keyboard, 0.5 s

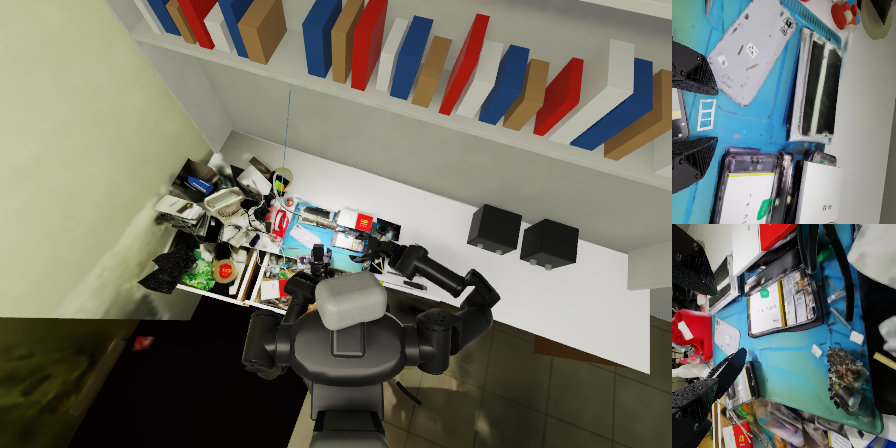R 57 1265 334, -68 69 24, -34 0 -94, 82. L -86 1350 347, 4 71 71, 100 0 -5, 42. Camera 1369, -1 94 33, 100 1 0

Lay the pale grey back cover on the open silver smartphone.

R> a106 f30 w23 e11 L> a69 r58 s45 e20
